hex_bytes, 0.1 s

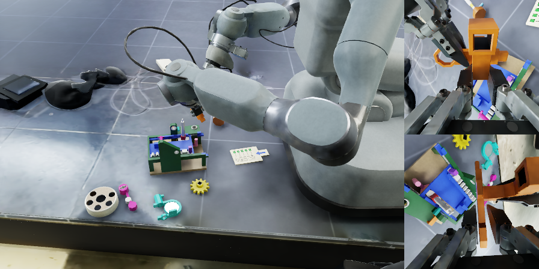R -30 635 884, -44 76 -49, -29 -63 -72, 16. L -24 624 849, 7 76 65, 52 53 -67, 16. Camera 873, 0 65 76, 100 0 0

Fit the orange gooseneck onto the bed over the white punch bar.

7FB8087A7800800800D78800800800800800800FFF
